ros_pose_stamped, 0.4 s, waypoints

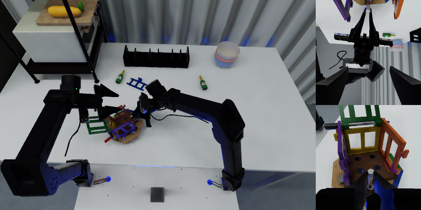R 264 121 110, -12 77 -62, 97 22 8, 9. L 251 171 241, 29 -85 -44, 95 33 -1, 69. Camera -171 4 853, 56 1 -83, 2 -100 1
right_pose: {position: {x: 0.2636, y: 0.1206, z: 0.1099}, orientation: {x: -0.550, y: -0.713, z: -0.301, w: 0.315}}
right_gripper: {position: 0.0088}
left_pose: {position: {x: 0.2507, y: 0.1714, z: 0.2411}, orientation: {x: 0.490, y: 0.692, z: -0.312, w: 0.429}}
left_gripper: {position: 0.0693}

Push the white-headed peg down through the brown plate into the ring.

right_pose: {position: {x: 0.2651, y: 0.1186, z: 0.1110}, orientation: {x: -0.555, y: -0.708, z: -0.300, w: 0.316}}
right_gripper: {position: 0.0000}
left_pose: {position: {x: 0.2507, y: 0.1715, z: 0.2408}, orientation: {x: 0.490, y: 0.692, z: -0.312, w: 0.428}}
left_gripper: {position: 0.0697}
